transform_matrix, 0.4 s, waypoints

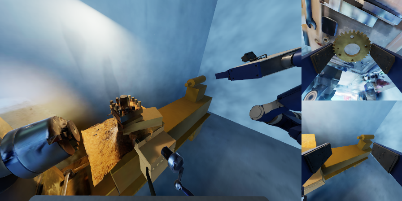R 517 -361 484, 94 1 -34, 12 -95 30, 86. L 196 800 392, -8 13 -99, -44 -90 -8, 77. Base. Camera 110 -2 555, 88 0 -48, 0 -100 0
right matrix: 0.324 0.118 0.939 0.517 0.322 -0.947 0.008 -0.361 0.890 0.300 -0.344 0.484; gripper: 0.086
left matrix: 0.896 -0.436 -0.080 0.196 -0.425 -0.896 0.125 0.800 -0.127 -0.078 -0.989 0.392; gripper: 0.077
base: 0.000 0.000 0.000

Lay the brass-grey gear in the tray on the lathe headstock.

right matrix: 0.323 0.119 0.939 0.517 0.323 -0.946 0.009 -0.360 0.890 0.301 -0.344 0.484
left matrix: 0.885 -0.448 -0.123 0.163 -0.442 -0.894 0.075 0.818 -0.144 -0.012 -0.990 0.360; gripper: 0.060
base: 0.000 0.000 0.001
